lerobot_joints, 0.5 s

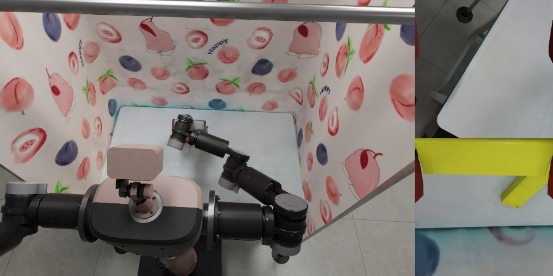R joints -40 124 -159 50 9 -88 73, 556 -52 71, 47 2 -88, 2 100 4, 84. L joints 65 -103 -25 -112 -16 -79 -149, 262 479 362, 58 -5 -82, 46 -80 38, 106. Camera -209 -175 1231, 53 3 -85, 6 -100 0
{"right_j1.pos": -40.0, "right_j2.pos": 124.3, "right_j3.pos": -158.7, "right_j4.pos": 49.7, "right_j5.pos": 9.5, "right_j6.pos": -87.7, "right_j7.pos": 72.5, "right_grip.pos": 79, "left_j1.pos": 64.9, "left_j2.pos": -103.4, "left_j3.pos": -24.7, "left_j4.pos": -111.8, "left_j5.pos": -16.2, "left_j6.pos": -79.3, "left_j7.pos": -149.4, "left_grip.pos": 100}

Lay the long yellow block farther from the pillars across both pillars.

{"right_j1.pos": -40.5, "right_j2.pos": 124.3, "right_j3.pos": -158.8, "right_j4.pos": 49.6, "right_j5.pos": 9.1, "right_j6.pos": -87.5, "right_j7.pos": 72.7, "right_grip.pos": 77, "left_j1.pos": 64.9, "left_j2.pos": -103.4, "left_j3.pos": -24.7, "left_j4.pos": -111.8, "left_j5.pos": -16.2, "left_j6.pos": -79.3, "left_j7.pos": -149.4, "left_grip.pos": 100}
